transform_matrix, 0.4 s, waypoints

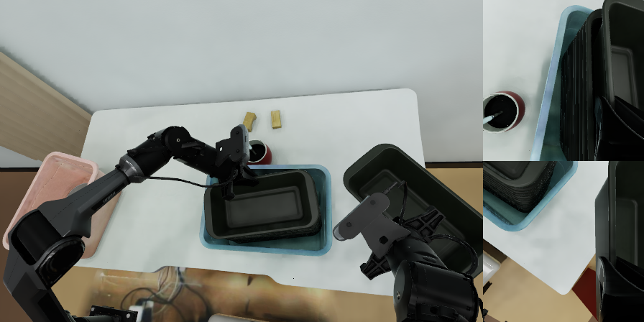R 239 -325 299, 44 0 -90, 64 -71 31, 7. L 353 -56 235, -10 -58 -81, -96 -16 23, 7. Camera 145 -218 880, 35 27 -90, 7 -96 -26
right matrix: 0.636 0.636 0.436 0.239 0.706 -0.708 0.003 -0.325 0.311 0.306 -0.900 0.299; gripper: 0.007
left matrix: 0.261 -0.960 -0.098 0.353 -0.797 -0.157 -0.584 -0.056 0.545 0.231 -0.806 0.235; gripper: 0.007

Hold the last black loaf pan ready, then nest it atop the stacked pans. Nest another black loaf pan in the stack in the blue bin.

right matrix: 0.610 0.658 0.442 0.239 0.728 -0.685 0.015 -0.316 0.313 0.312 -0.897 0.299; gripper: 0.000
left matrix: 0.259 -0.961 -0.095 0.354 -0.799 -0.159 -0.580 -0.056 0.543 0.226 -0.809 0.235; gripper: 0.037
